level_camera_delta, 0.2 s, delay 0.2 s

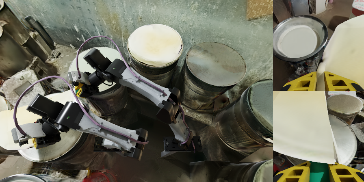R -270 574 297, -82 46 -33, -39 -4 92, 18. L -375 558 82, -72 53 -44, -54 -3 84, 9. Camera 1694, -2 89 46, 100 2 0

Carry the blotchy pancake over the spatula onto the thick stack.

R508493499496503494482 L505498505500504495491
